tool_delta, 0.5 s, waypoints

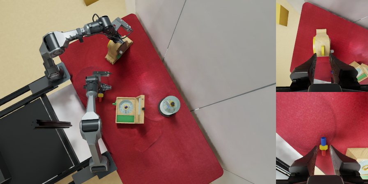R -242 1336 232, -1 100 -2, 100 1 -3, 36. L -133 1189 511, 12 99 11, 76 -2 -65, 38. Camera 1397, 0 99 16, 100 0 0

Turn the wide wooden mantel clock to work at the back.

R500499499500500500501 L497500538502499500499
